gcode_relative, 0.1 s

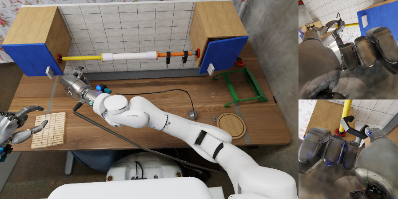R 514 244 287, 93 2 -36, -12 -92 -38, 10, tips -39 -156 236, -39 -175 237, -19 -147 138, 2 -149 134, 22 -156 126. L 345 356 286, 63 -61 -48, 69 16 71, 36, tips -73 145 226, -73 191 227, -35 155 128, -17 158 123, 1 165 116. Camera 19 -17 903, 52 -2 -85, -5 -100 0

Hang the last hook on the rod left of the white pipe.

T1 G91 G1 X3.7 Y3.5 Z3.3 A-1.6 B-3.3 C1.5 S0.0
T2 G91 G1 X0.0 Y0.0 Z0.0 A0.0 B0.0 C0.0 S37.3
